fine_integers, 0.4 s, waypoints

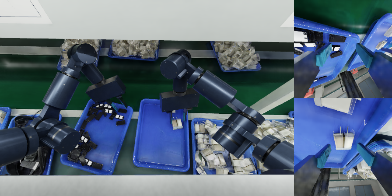R 383 -142 52, -42 -7 -91, 17 -99 0, 59. L 451 138 56, -32 -42 -85, 10 -91 41, 52. Base. Head 0 62. Camera 154 2 695, 48 0 -88, 0 -100 -1
38329,-14157,5202,30190,2544,-6734,5895,45056,13764,5569,26692,438,-4660,5212,0,0,0,1,10806

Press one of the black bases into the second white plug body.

38319,-14164,5203,30196,2553,-6723,5793,44107,14086,5312,30091,-3622,-5696,5065,1,0,-3,-1,10784
